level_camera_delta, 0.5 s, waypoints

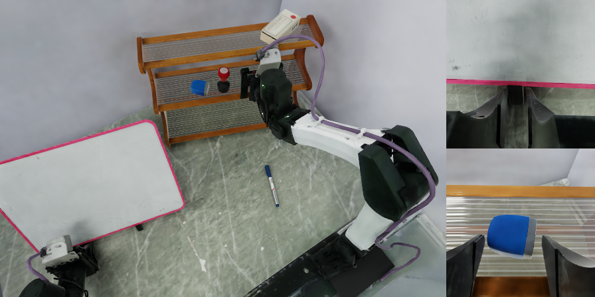R 97 592 511, -17 22 96, 98 -1 18, 64. L -397 749 33, -33 45 83, 93 0 37, 16. Camera 767, 0 91 42, 100 0 0

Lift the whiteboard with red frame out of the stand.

R484498373493476512501 L500500500500500500484
